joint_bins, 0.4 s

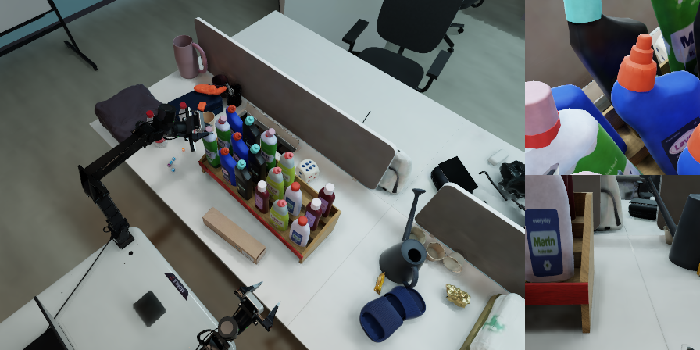R joints 1 3 0 3 2 -1, 249 -309 175, 100 -3 -3, -3 -100 2, 88. L joints 3 91 96 -28 25 37, 488 261 353, 84 -37 -40, -52 -76 -39, 28. Camera 46 -476 1364, 37 37 -85, 71 -70 1

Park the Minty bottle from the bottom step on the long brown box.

128 128 128 128 128 128 255 121 117 127 118 112 122 0
